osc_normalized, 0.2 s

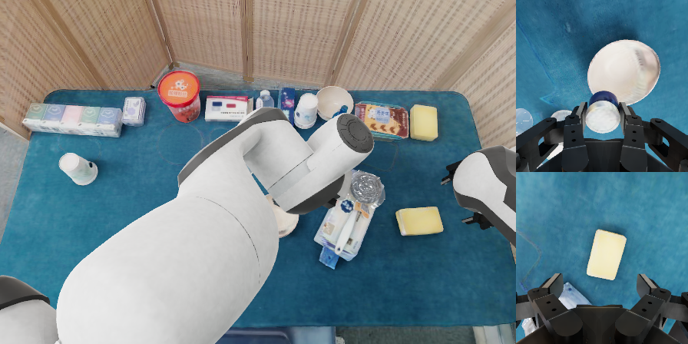R 491 -406 186, 1 1 -100, -90 -44 -1, 85. L 478 -12 134, -1 27 -96, -97 23 7, 37. Camera 243 21 854, 36 4 -93, 13 -99 1

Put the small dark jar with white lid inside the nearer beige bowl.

[0.001, 0.003, -0.002, 0.000, 0.000, 0.000, -1.00, -0.072, -0.008, -0.059, 0.000, 0.000, 0.000, 1.00]
